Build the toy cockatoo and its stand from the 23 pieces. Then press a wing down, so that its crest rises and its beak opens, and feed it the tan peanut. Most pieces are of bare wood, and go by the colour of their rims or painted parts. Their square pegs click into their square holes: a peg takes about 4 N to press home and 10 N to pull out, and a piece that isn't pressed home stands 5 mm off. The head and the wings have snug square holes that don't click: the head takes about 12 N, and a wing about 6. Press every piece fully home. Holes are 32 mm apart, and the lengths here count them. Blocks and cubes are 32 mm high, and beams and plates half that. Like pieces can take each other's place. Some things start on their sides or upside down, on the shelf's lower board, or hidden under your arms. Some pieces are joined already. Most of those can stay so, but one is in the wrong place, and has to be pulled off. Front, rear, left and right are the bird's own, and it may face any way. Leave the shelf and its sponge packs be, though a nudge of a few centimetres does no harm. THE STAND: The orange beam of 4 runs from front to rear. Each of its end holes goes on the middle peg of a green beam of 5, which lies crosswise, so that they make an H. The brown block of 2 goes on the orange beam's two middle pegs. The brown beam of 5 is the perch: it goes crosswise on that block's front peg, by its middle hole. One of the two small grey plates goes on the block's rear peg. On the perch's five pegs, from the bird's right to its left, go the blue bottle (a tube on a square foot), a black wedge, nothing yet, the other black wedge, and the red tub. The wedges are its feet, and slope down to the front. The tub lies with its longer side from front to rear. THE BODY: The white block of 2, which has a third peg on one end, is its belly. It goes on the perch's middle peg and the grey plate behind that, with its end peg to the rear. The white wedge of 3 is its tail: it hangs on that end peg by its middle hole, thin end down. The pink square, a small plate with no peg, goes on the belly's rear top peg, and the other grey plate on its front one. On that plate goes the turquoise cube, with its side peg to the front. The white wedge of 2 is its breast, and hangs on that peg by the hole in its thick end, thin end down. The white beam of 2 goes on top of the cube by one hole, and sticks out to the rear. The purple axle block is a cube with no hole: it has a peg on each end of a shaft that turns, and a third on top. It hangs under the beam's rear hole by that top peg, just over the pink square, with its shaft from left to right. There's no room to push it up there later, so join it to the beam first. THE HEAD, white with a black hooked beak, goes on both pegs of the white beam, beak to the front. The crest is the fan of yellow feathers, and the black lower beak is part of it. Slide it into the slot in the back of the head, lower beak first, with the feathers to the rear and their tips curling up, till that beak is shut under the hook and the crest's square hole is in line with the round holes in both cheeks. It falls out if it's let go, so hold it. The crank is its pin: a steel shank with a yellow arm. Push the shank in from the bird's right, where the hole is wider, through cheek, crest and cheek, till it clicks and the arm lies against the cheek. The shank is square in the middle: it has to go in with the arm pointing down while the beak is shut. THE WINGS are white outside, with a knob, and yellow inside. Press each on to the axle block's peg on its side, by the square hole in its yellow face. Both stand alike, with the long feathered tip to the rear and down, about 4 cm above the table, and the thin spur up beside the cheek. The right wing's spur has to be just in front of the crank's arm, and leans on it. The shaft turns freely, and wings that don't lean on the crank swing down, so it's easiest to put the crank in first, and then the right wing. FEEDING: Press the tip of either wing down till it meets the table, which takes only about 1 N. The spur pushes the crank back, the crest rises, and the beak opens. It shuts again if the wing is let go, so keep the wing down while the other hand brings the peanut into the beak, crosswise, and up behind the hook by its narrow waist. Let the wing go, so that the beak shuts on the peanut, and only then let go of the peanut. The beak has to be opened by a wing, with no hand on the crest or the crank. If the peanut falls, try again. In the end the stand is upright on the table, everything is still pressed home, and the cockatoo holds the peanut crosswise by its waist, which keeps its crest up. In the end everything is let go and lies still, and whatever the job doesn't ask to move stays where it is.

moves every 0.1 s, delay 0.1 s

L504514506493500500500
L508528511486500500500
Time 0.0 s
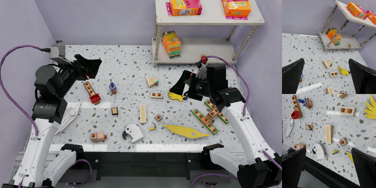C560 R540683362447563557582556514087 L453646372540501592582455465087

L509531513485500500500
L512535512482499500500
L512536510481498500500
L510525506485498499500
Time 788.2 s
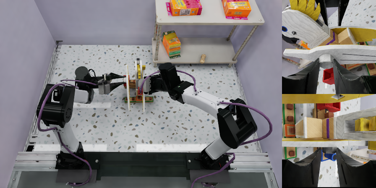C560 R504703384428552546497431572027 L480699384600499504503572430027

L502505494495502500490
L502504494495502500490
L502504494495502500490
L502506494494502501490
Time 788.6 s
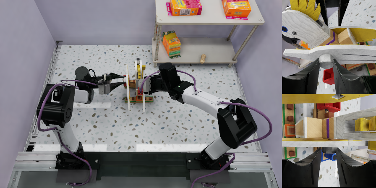C560 R504703384428552546496431572027 L480699384600498504504572431027

L502507494493502501490
L502507494493502501490
L502506494494502501490
L502505494494502500490
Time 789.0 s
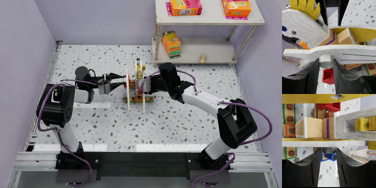C560 R504703384428552546496431572027 L480699384600499504503572430027

L502505494495502500490
L502504494495502500490
L502506494494502501490
L502507494493502501490
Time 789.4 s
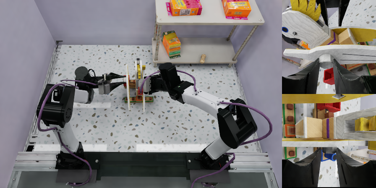C560 R504703384428552546496431572027 L480699384600498504504572431027

L502507494493502501490
L502506494494502501490
L502505494495502501490
L502505494495502500490
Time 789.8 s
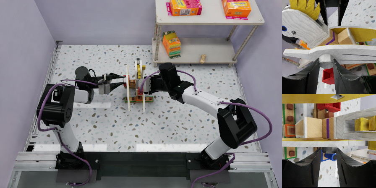C560 R504703384428552546496431572027 L480699384600499504503571430027

L502504494495502500490
L502504494495502500490
L502506494494502501490
L502506494493502501490
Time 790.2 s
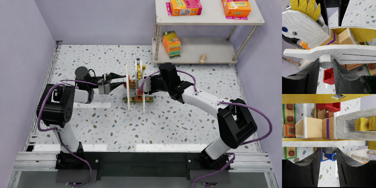C560 R504703384428552546496431572027 L480699384600498504504572431027

L502507494493502501490
L502505494494502500490
L502504494495502500490
L502504494495502500490
